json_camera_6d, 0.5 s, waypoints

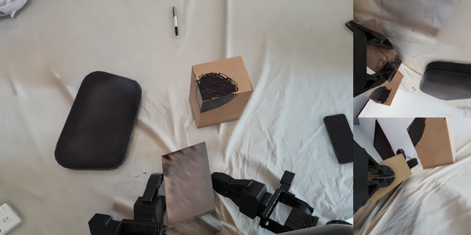R 100 171 829, -79 -31 53, 6 82 57, 5. L -41 187 822, 21 -38 90, -7 -93 -37, 66. Camera 904, 0 -38 -92
{"right": {"position": [0.100, 0.171, 0.829], "rotation": [0.611, -0.482, 0.628, 0.059, 0.819, 0.571], "gripper": 0.005}, "left": {"position": [-0.041, 0.187, 0.822], "rotation": [-0.975, -0.013, 0.223, -0.073, -0.926, -0.371], "gripper": 0.066}}

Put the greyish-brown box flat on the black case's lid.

{"right": {"position": [0.044, 0.128, 0.800], "rotation": [0.622, -0.469, 0.627, 0.023, 0.812, 0.583], "gripper": 0.005}, "left": {"position": [-0.079, 0.134, 0.801], "rotation": [-0.963, -0.071, 0.258, -0.035, -0.922, -0.385], "gripper": 0.066}}
